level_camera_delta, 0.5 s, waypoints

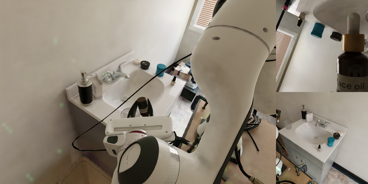R 67 384 374, 12 8 99, -94 33 9, 35. Camera 642, 9 66 74, 99 -13 0

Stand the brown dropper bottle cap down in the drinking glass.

R465504515505499539465
